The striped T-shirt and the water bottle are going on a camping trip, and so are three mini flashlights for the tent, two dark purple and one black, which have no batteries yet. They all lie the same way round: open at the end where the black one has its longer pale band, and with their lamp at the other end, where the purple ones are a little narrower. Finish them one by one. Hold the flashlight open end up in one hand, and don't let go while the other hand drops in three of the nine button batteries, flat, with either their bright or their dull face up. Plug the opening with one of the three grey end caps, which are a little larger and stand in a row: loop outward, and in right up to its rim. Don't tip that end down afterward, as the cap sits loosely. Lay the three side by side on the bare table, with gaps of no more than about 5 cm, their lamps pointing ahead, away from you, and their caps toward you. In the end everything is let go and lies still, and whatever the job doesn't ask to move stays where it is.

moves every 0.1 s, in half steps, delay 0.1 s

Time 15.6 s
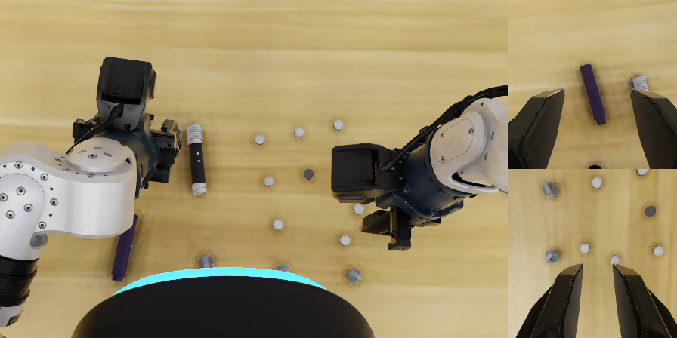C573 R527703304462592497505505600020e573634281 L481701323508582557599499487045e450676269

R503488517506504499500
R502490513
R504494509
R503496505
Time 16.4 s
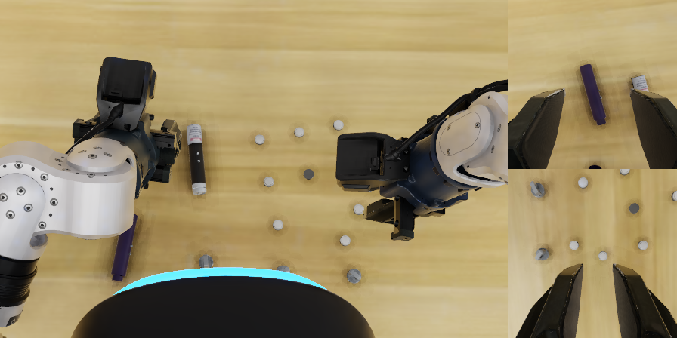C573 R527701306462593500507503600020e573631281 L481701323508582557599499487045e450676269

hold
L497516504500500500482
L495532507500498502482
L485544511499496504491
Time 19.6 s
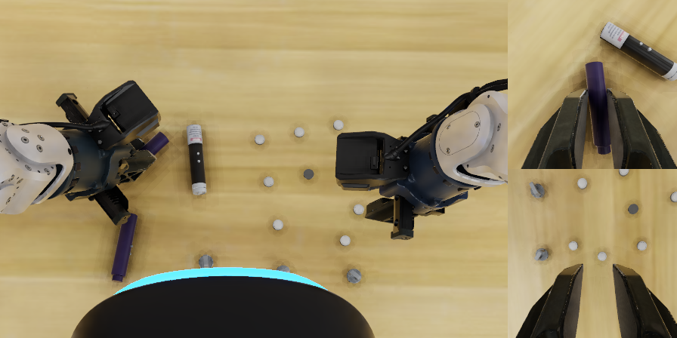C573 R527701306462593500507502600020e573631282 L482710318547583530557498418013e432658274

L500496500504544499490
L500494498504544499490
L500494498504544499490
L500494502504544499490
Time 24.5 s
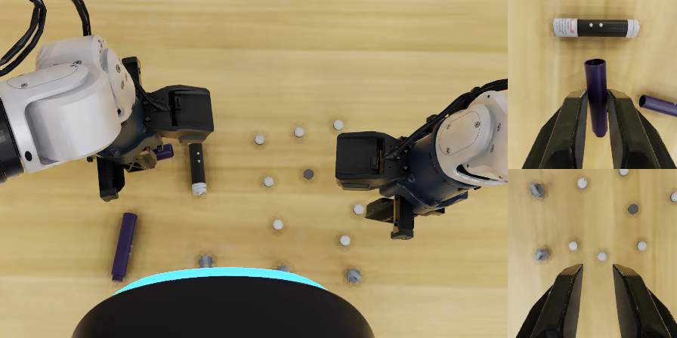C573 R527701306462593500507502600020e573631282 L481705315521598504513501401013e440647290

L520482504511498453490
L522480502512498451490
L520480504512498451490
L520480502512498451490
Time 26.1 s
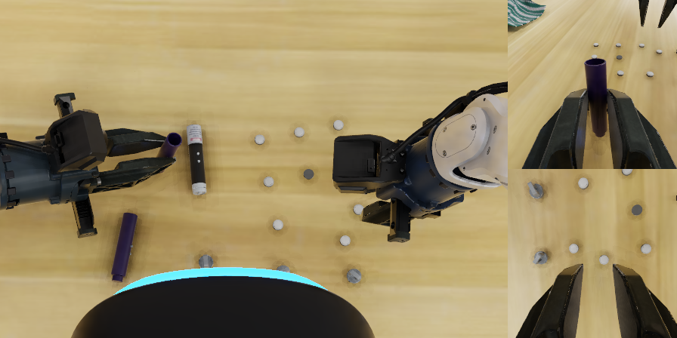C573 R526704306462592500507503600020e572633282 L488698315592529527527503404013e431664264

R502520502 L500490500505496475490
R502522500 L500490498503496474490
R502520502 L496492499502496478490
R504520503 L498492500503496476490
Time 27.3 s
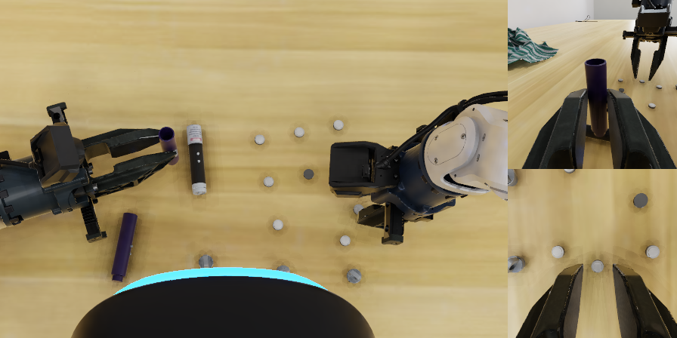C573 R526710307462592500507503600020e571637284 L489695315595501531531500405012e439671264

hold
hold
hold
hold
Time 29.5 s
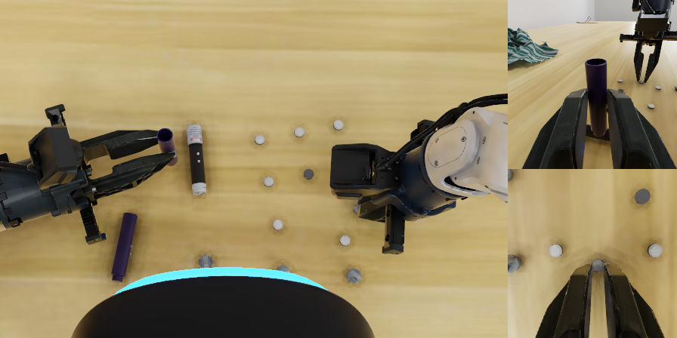C573 R527711307462593501507502600008e571636284 L488695315595500531531500405012e439671264

R484432501
R477410502
R463398503
R451398500
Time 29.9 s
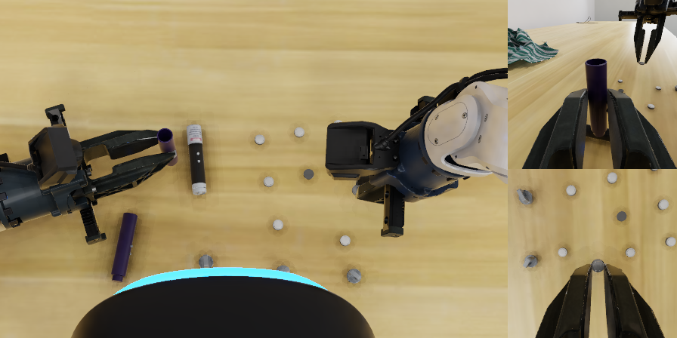C573 R524697309463593503506500600008e570630285 L488695315595500531531500405012e439671264

R436428504
R425458505
R425478509
R427486520500506502500
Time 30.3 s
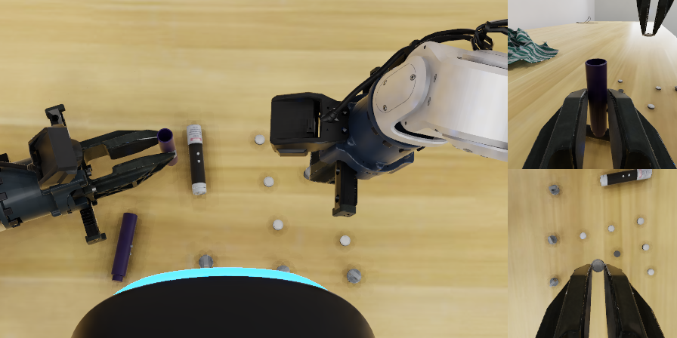C573 R512688309463593499504502600008e563626290 L488695315595500531531500405012e439671264

R428492522502506502500
R432494523502506502500
R452492517
R462492517502506502500
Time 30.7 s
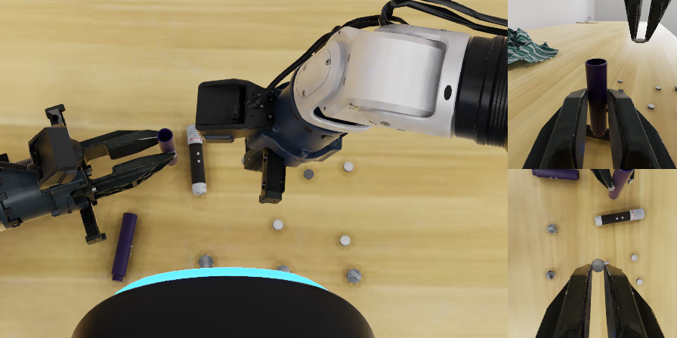C573 R500688311463593500506503600008e553628296 L488695315595500531531500405012e439671264

R464492515
R463492513
R469492514
R473492511
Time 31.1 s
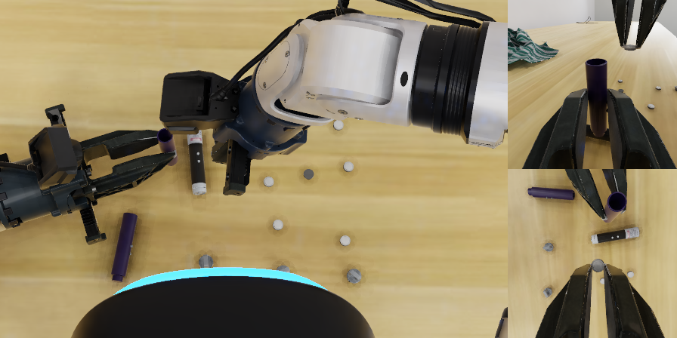C573 R495689312464593500506503600008e549628297 L488695315595500531531500405012e439671264

R478492510
R480490510
R478490508
R478490508
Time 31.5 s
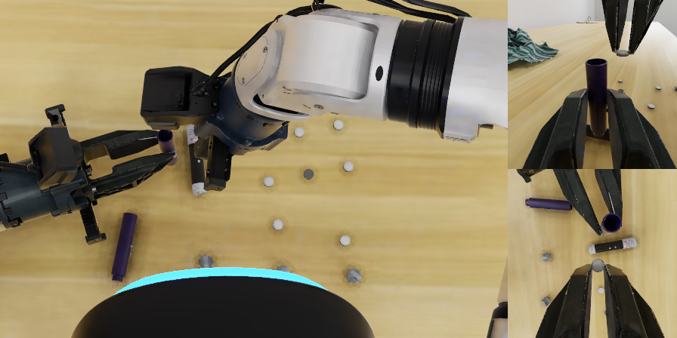C573 R492689313464593500507503600008e546629298 L488695315595500531531500405012e439671264

R480492508
R486490507
R491490506
R495490505
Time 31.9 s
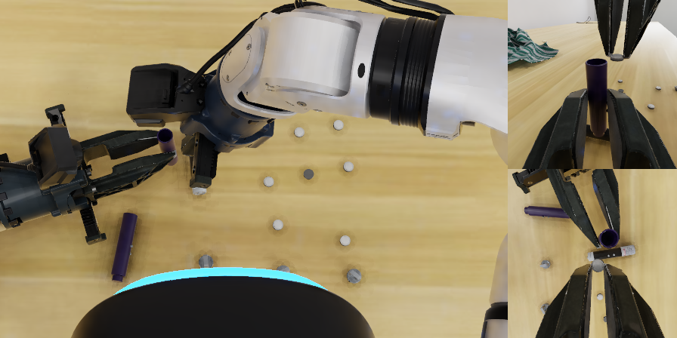C573 R490689314464593500507502600008e544629299 L488695315595500531531500405012e439671264

R495490503
R493490503
R493490503
R495492503
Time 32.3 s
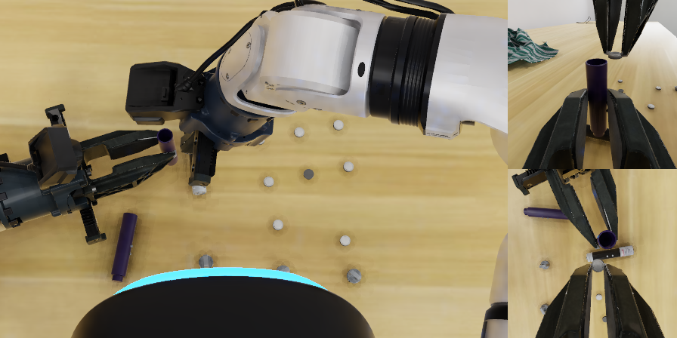C573 R490688314463593501507502600008e544629299 L488695315595500531531500405012e439671264

R498496502
hold
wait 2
R493500503
R489500506
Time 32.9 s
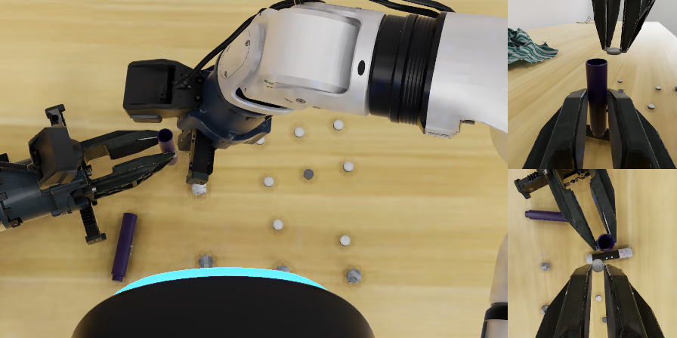C573 R489688314463593501507502600008e543629299 L488695315595500531531500405012e439671264

R486500509
R486500507
R486502507
R488502508
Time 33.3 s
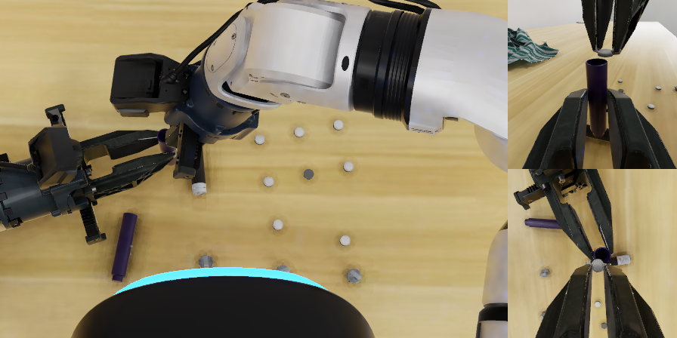C573 R487688315462593500508503600008e541629299 L488695315595500531531500405012e439671264

R493502507
R499502506
R502504502
R502504502
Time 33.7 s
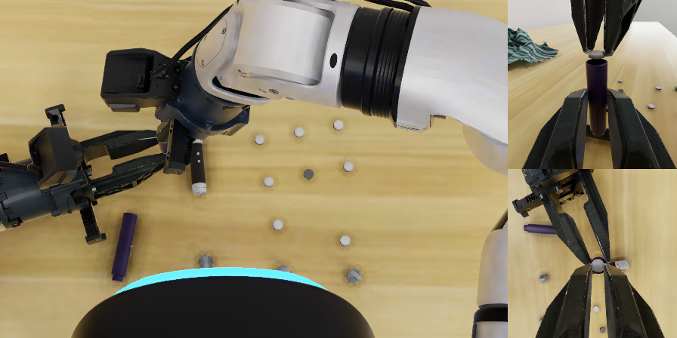C573 R486688316462592501508503600008e540629299 L488695315595500531531500405012e439671264

R502504502
R502504502
hold
hold
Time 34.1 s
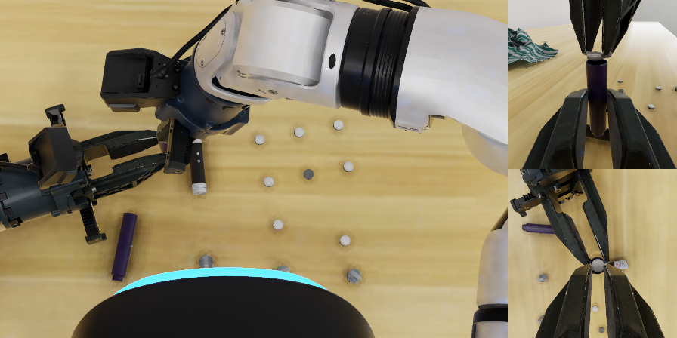C573 R486688316462593501508502600008e540629299 L488695315595500531531500405012e439671264

hold
hold
R500500500500500500504
hold
hold
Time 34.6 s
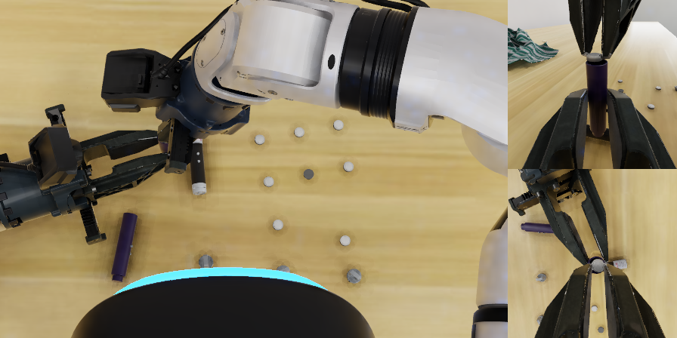C573 R486688316462593501508502600010e540629299 L488695315595500531531500405012e439671264

hold
hold
hold
R517498497
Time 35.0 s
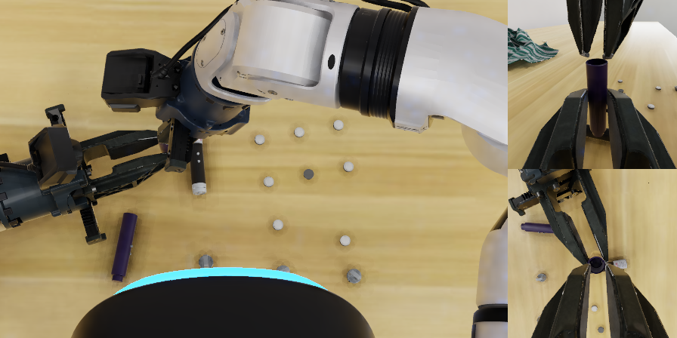C573 R486688316462593501508502600010e541629299 L488695315595500531531500405012e439671264

R533496496
R553518492500498500509
R556542485500498500509
R543538488500498500506
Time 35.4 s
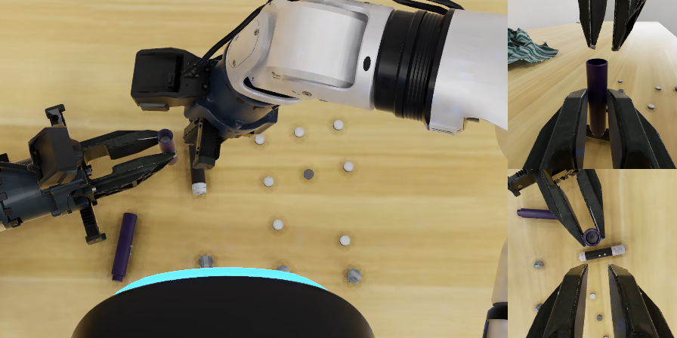C573 R494691315462593501509502600018e546630298 L488695315595500531531500405012e439671264

R537540487
R538542491
R540548492
R524530493
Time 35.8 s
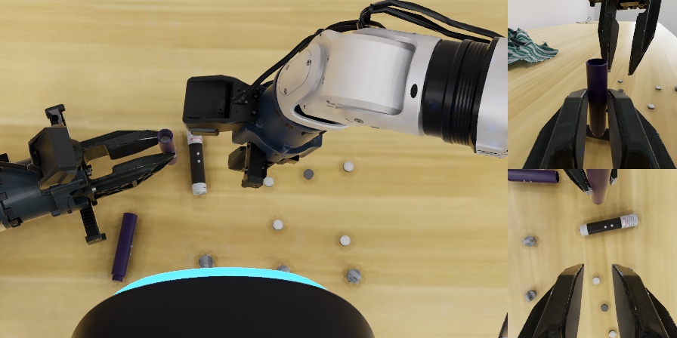C573 R501698314462593501508502600019e553633296 L488695315595500531531500405012e439671264

R522526494
R522524494
R522524494
R516520493
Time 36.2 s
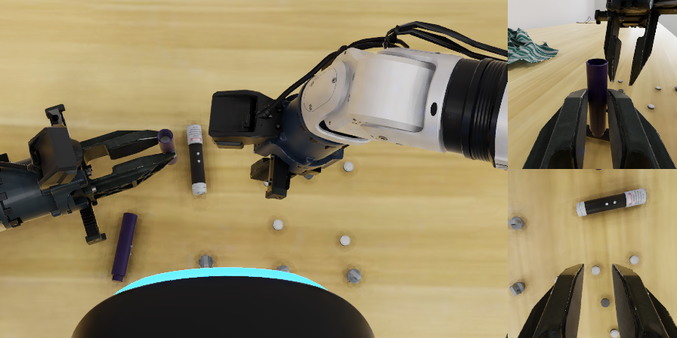C573 R505702314462593502508502600019e556636295 L488695315595500531531500405012e439671264

R513516495
R511514494
R511512494
R511514494
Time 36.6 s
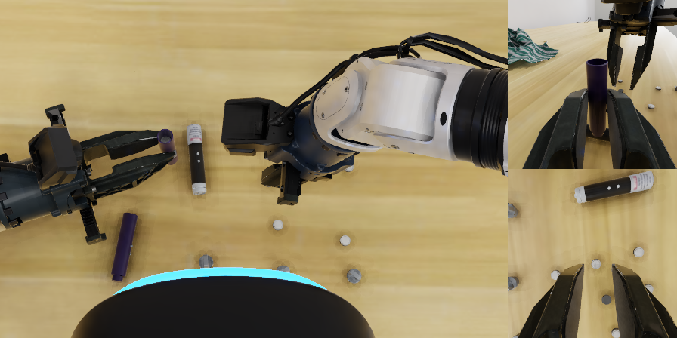C573 R506704313462592502508501600019e557637294 L488695315595500531531500405012e439671264

R511514494
R509512494
R507506497
R505504497
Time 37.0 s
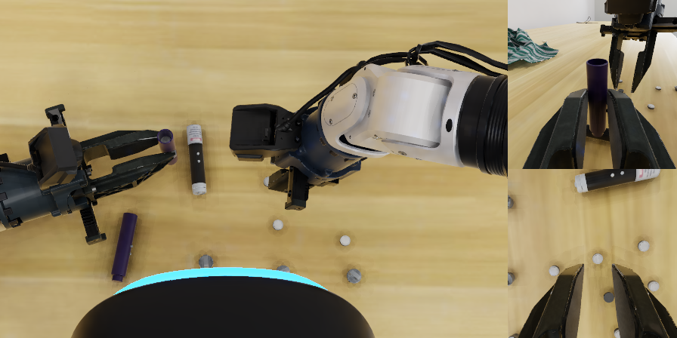C573 R508706313462592502507501600019e558638294 L488695315595500531531500405012e439671264

R505504497
R503502496
R503502496
R503502496
R503502496
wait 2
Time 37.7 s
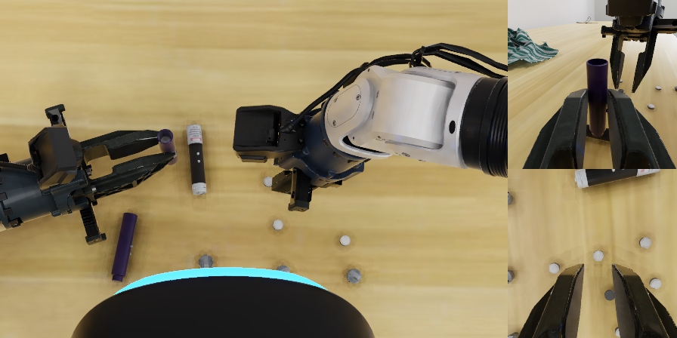C573 R508706313462592501508502600019e558638294 L488695315595500531531500405012e439671264

hold
R494512501
R487524504
R487524505
R496518507
R499512506
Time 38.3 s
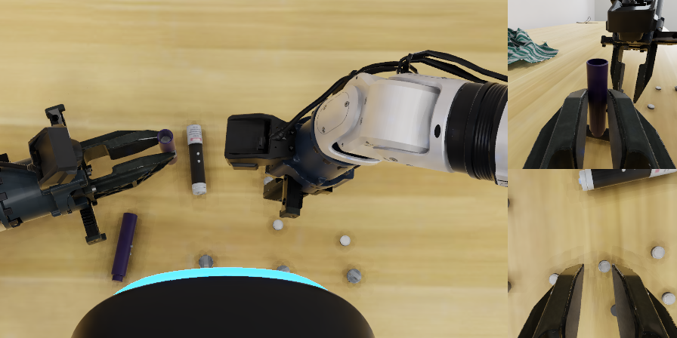C573 R507710312462592500507503600019e556640294 L488695315595500531531500405012e439671264

R499512504
R497508504
R498504502
R498502502502500498487
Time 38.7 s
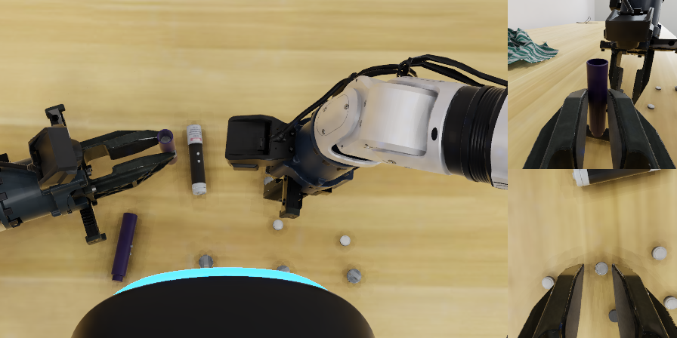C573 R506711312462592500507503600019e556641294 L488695315595500531531500405012e439671264

R500502500500500498487
R500502498500498498493
hold
hold
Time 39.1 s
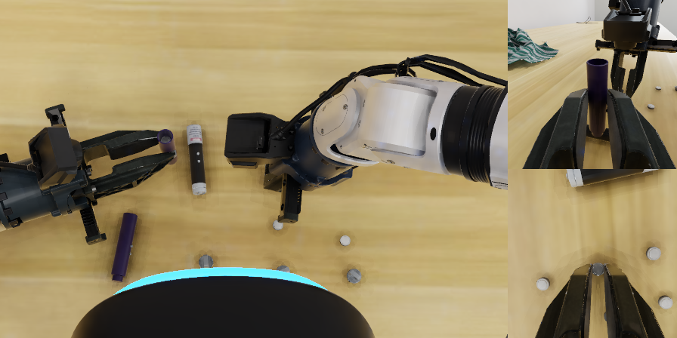C573 R506711313462592502508501600008e556641294 L488695315595500531531500405012e439671264

hold
R498482500
R496462499
R491424502
R485398503
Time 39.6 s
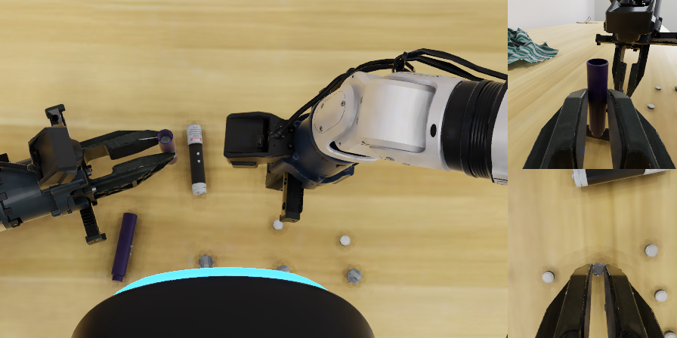C573 R507706313464593502506500600008e555637295 L488695315595500531531500405012e439671264

R467384502
R455386499
R446424504
R446464504497504504500
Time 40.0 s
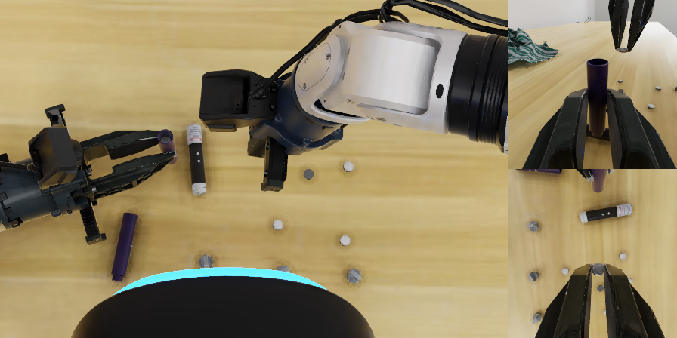C573 R501688314464593502505500600008e553628296 L488695315595500531531500405012e439671264

R453488509497504504500
R464488515501506504500
R468488516503504505500
R477488514503504505500
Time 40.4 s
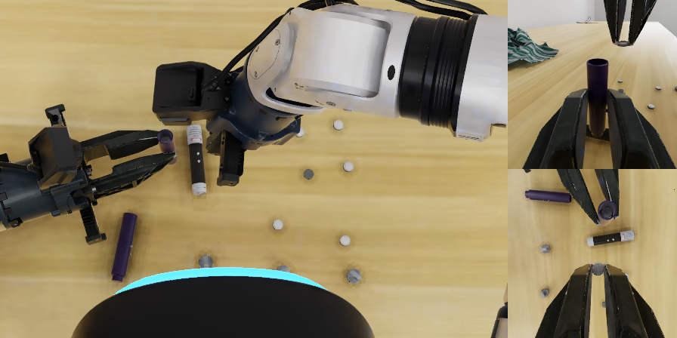C573 R494688314464593500506503600008e547628298 L488695315595500531531500405012e439671264

R477490512
R480490510
R478492510
R479490512
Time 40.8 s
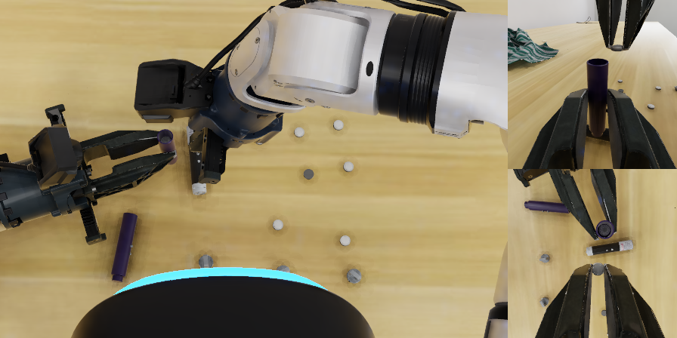C573 R491688314464593500506502600008e544628298 L488695315595500531531500405012e439671264

R477490512
R485490511
R490490508
R495490507
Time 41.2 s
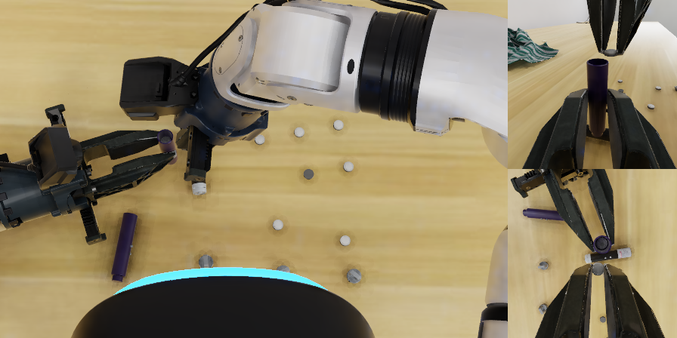C573 R489688315464593500506502600008e542628299 L488695315595500531531500405012e439671264

R495490507
R495490507
R495492507
R497494505
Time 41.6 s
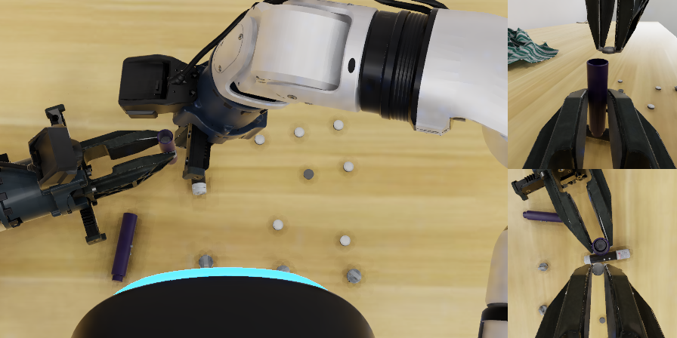C573 R489688315463593501507502600008e542628299 L488695315595500531531500405012e439671264

R497496504
hold
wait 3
R494500499
R488502500
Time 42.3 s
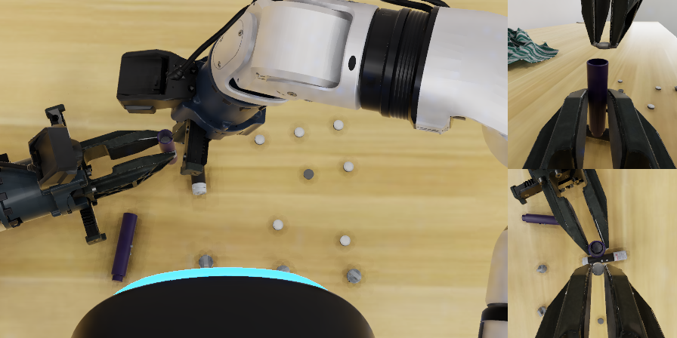C573 R488687316463593501507501600008e542628299 L488695315595500531531500405012e439671264

R488502500
R487504502
R487504502
R490504500
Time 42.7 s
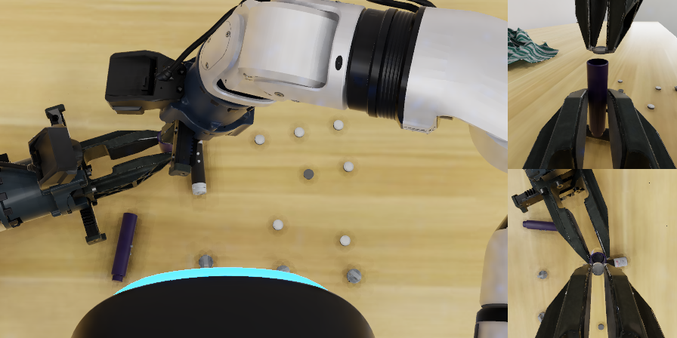C573 R486688316462593501507501600008e540628299 L488695315595500531531500405012e439671264

hold
hold
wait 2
R500500500500500498504
R500500500
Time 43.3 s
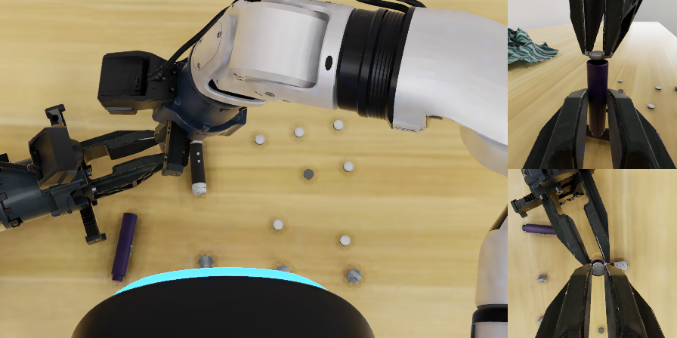C573 R485688316463593501507501600008e539629299 L488695315595500531531500405012e439671264

hold
hold
hold
hold
